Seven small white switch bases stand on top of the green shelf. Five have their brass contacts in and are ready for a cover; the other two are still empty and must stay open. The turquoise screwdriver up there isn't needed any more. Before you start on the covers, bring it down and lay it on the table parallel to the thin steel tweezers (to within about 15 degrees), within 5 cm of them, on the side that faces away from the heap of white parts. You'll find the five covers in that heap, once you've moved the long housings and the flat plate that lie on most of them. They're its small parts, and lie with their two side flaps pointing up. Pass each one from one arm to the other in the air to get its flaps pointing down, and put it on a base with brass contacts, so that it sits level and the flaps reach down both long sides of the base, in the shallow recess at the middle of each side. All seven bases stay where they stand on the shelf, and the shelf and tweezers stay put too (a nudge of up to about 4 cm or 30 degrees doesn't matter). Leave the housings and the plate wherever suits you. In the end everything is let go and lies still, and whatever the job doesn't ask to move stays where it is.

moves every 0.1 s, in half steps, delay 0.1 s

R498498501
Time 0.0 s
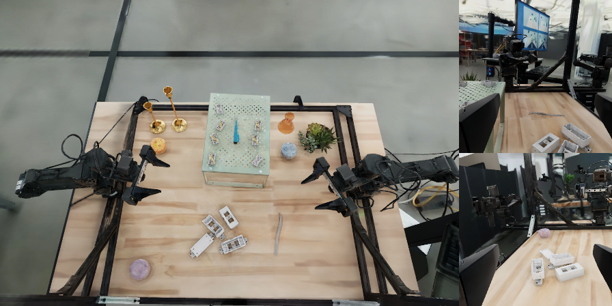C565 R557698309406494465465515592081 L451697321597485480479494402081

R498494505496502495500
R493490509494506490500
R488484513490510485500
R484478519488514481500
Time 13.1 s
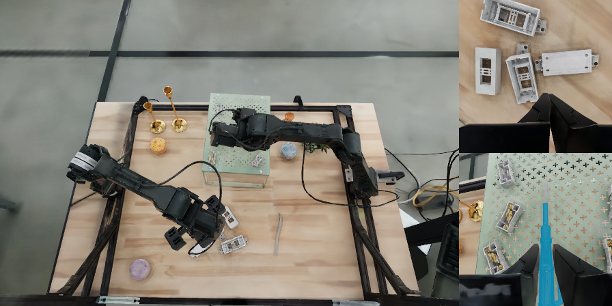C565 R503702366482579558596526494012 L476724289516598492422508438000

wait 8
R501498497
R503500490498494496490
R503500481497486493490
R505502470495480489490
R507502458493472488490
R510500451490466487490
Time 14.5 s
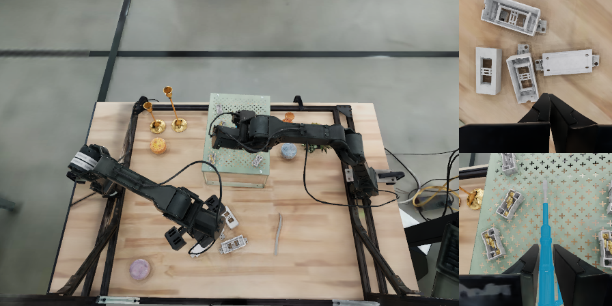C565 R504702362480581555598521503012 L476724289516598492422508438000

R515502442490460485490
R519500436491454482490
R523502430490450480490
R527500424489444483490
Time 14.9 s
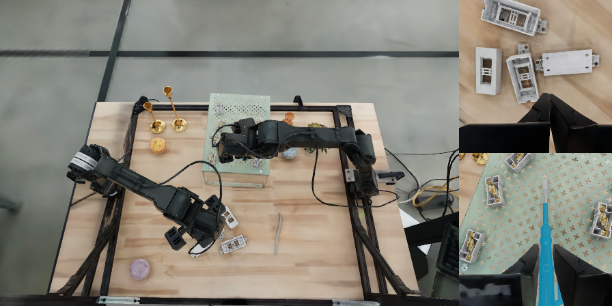C565 R506702350475587542595512530012 L476724289516598492422508438000

R533500417489440483490
R538500413489436483490
R545498413487432484490
R551498412488428486490
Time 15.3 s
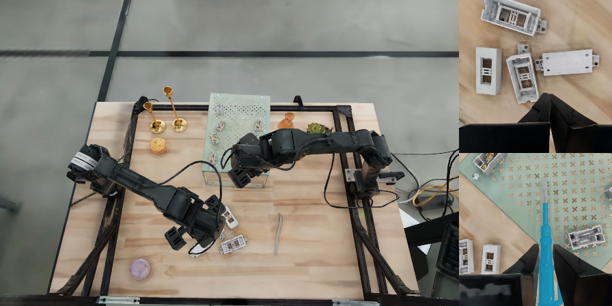C565 R513702333472593524575506566012 L476724289516598492422508438000

R557498412488426487490
R562498412487426490490
R566496413486424493490
R571494415485424495490
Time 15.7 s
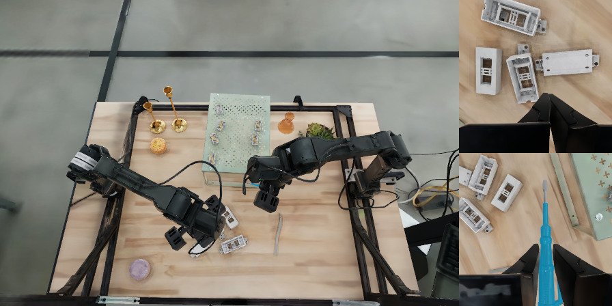C565 R524701314473596501533508594012 L476724289516598492422508438000

R575494420486424497490
R576494426485424500490
R579494429484426502490
R580494435483428505490
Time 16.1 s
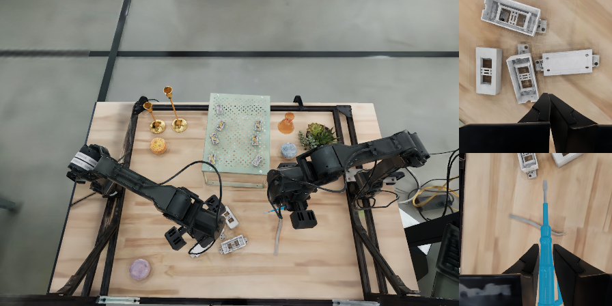C565 R539700298480596478481518597012 L476724289516598492422508438000

R580494442483432505490
R578494449481434508490
R576494454482438509490
R574494459482444509490
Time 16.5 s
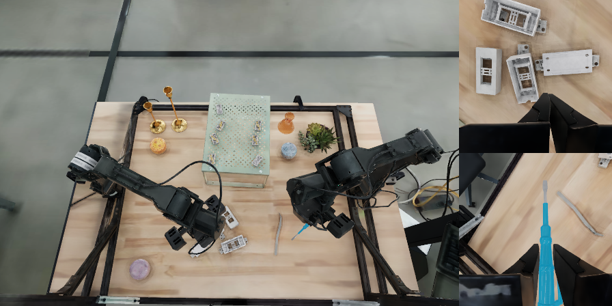C565 R556698286491591459439527574012 L476724289516598492422508438000

R568494466482448509490
R563494470482452509490
R557494475484458509490
R550496480486464508490
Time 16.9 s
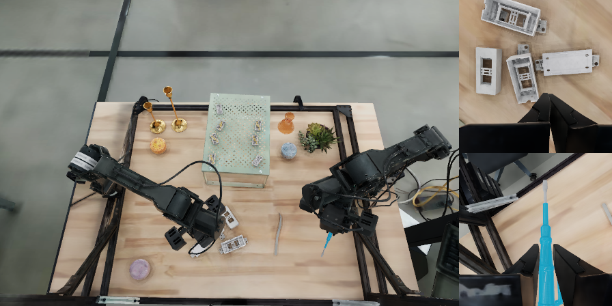C565 R570696279502585447415529544012 L476724289516598492422508438000

R542496485487470505490
R534496488489476505490
R523498493491484506490
R516498496495492504490
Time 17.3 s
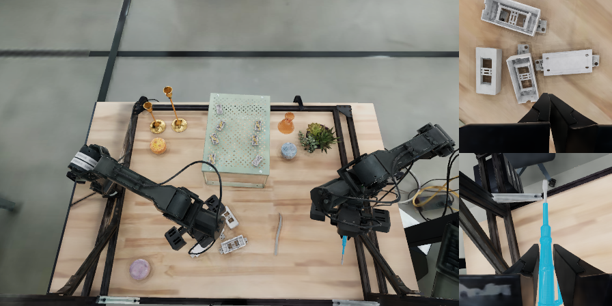C565 R578695276509580441407529525012 L476724289516598492422508438000

R506500498
hold
hold
hold
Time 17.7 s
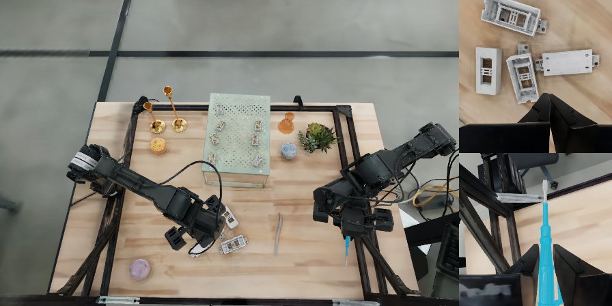C565 R579695276509580440406528522012 L476724289516598492422508438000

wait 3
R489510500
R461536499
R426572500502500499490
R404606509
R399632522
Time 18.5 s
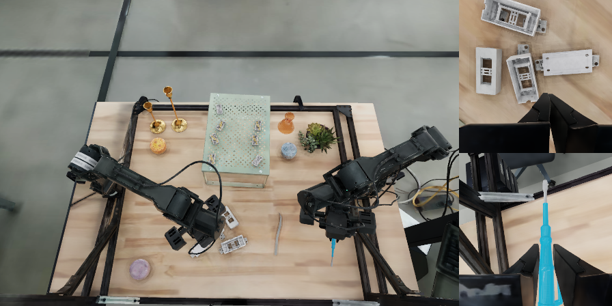C565 R570705276510580441407528523012 L476724289516598492422508438000

R406648534
R427650543
R449636544
R471608540
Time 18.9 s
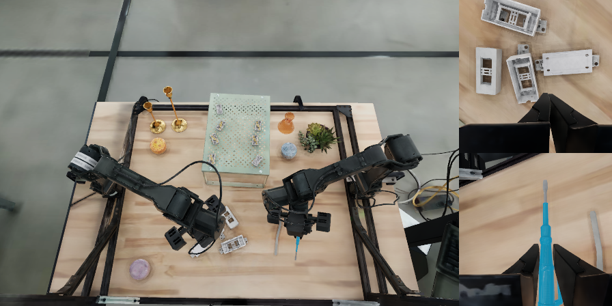C565 R553734283510580441407529523012 L476724289516598492422508438000

R487566527
R494526511
R496504502
hold
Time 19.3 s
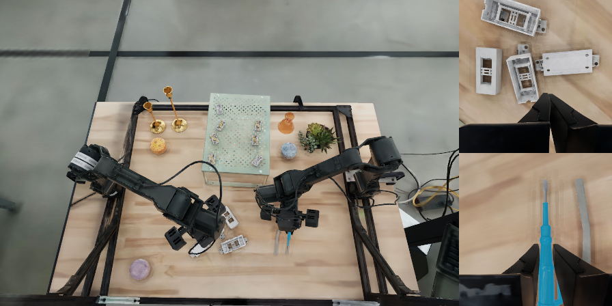C565 R550746287510580441407528522012 L476724289516598492422508438000

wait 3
L499504498501506502500
L498504496503510501500
L500510496503520501514
L500512494503530501505
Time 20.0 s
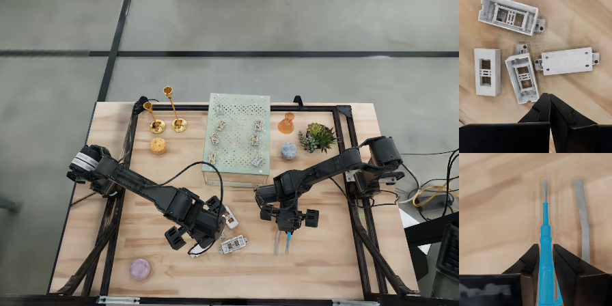C565 R550745287510580441407528522012 L476725289515599492420508441001

L499516492505538502511
L499516492505540502507
L498518490505542502532
L498518490505540502526
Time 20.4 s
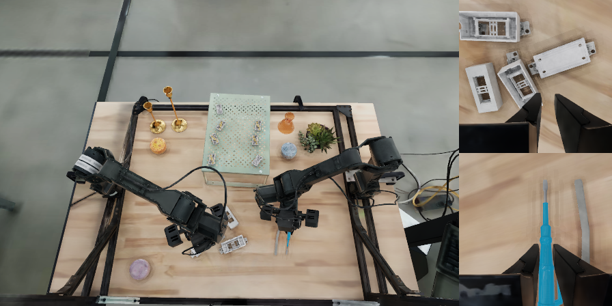C565 R550745287510580441407528522012 L476728288511599491407507464017

L498516490505542502527
L499518492505540502514
L501518491505542502508
L498518490505542502500
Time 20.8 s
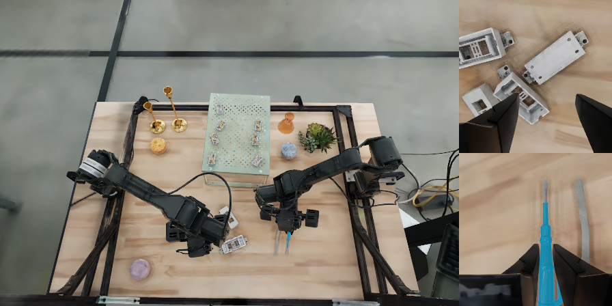C565 R550745287510580441407528522012 L475732286506599492400506492048

L500516489505540502500
L498516490505540502500
L500508496504524500500
L500510496504522500500
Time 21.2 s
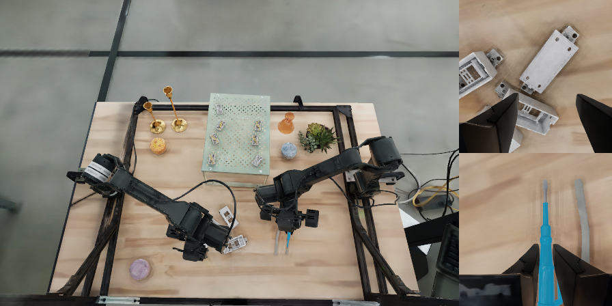C565 R550745287510580441407528522012 L475735284502600494402503519049

L500512496503526503500
L498512494503526503500
L500510496503524501500
L500510494503522501500
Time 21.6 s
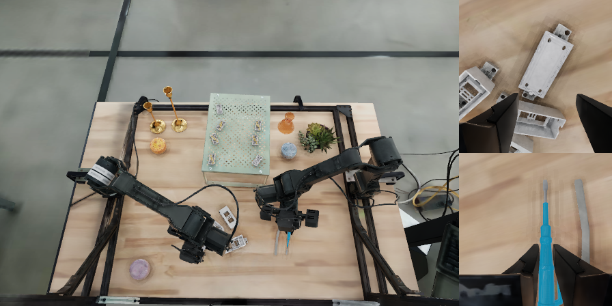C565 R550746287510580441407528522012 L475737284499600496406501535049

L500510494503524501500
L500508496503518501500
L500506496503518501500
L500506496503518501500
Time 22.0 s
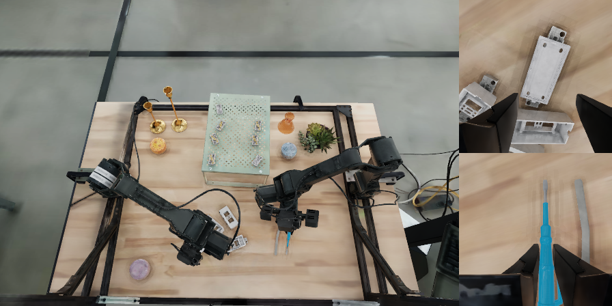C565 R550745287510580441407528522012 L475739283498600497412499548049

L498508496503520501500
L500508496503520501500
L501506497502514499500
L501506497502514499500
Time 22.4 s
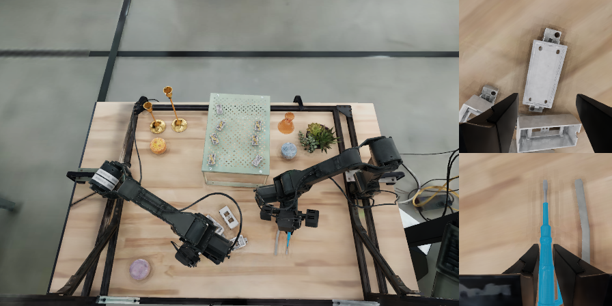C565 R550746287510580441407528522012 L475740282496600499419498559049

L498508496503516501500
L500508496503520501500
L500506496503516501500
L501504497503512501500
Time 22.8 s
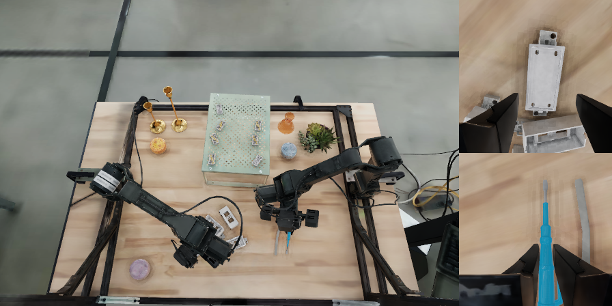C565 R550746287510580441407529522012 L475742281496600501427496568049

L499506498503510501500
L499504498500508500500
hold
hold
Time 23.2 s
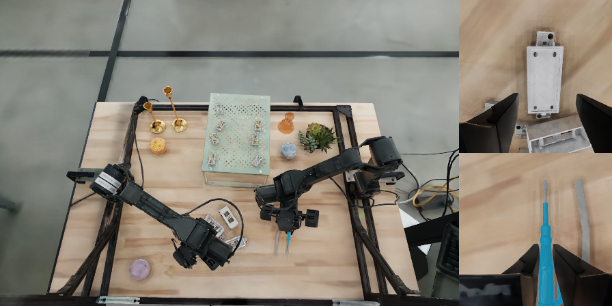C565 R550746287510580441407529522012 L475743281495600502431495572049

hold
hold
L500506500
L500512500
L499522498
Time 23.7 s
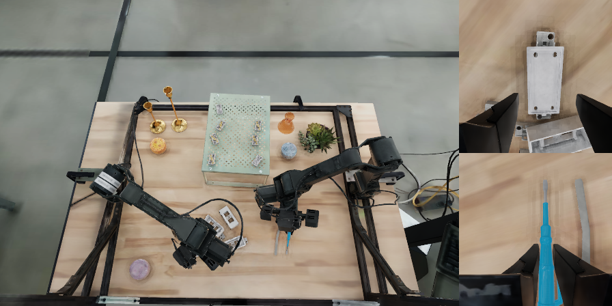C565 R550746287510580441407528522012 L475743281496600502431496572049

L498528496
L499522498
R498508501498498501490 L499520498
R496514502 L499524498
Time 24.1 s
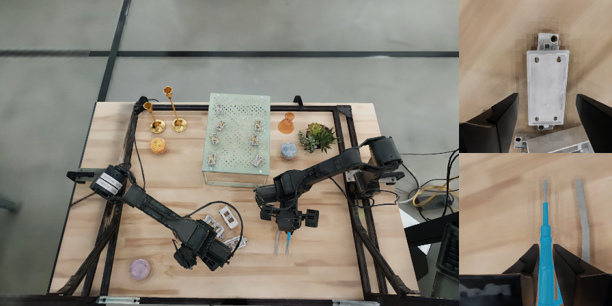C565 R550746287511580441407529522012 L474747281496600502431496572049

R496520502 L499522498
R494524502499498498490 L499514498
R496518502 L500506500
R498512501
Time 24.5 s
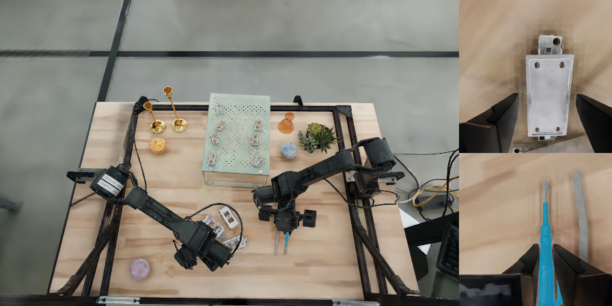C565 R549750288512579440407529521012 L474751281496600502431496572049

R500504500 L500500500500498500460
L500500500500498500460
R500500500500498500514 L500500500500500500463
R500500500500498500512 L499502498500500500466
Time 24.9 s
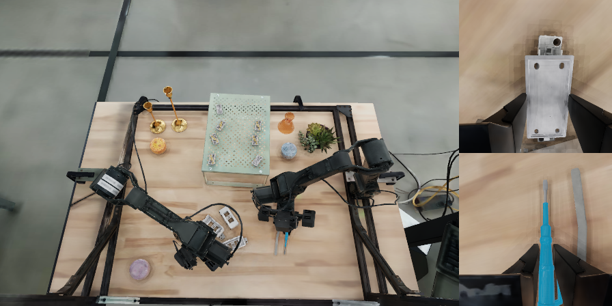C565 R549751288512579440406529520012 L474751281496600502431496572034

R502498499500500500510 L500502500500500500466
R500496500 L502498499500500500466
R500478500 L500478500
R500458500 L499456498
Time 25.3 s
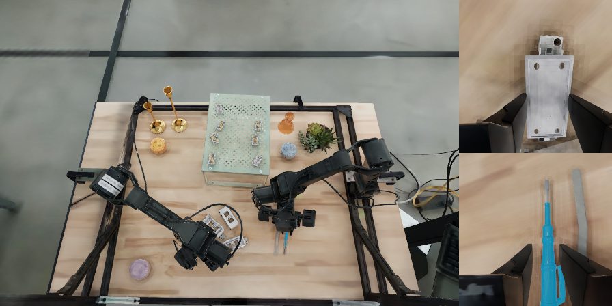C565 R549750288512579440406529520022 L474751280496600502431496572034

R500446500500498500528 L500444500
R500444500500500500528 L502444499
R500464500501500502518 L502468499
R500488500 L500490500
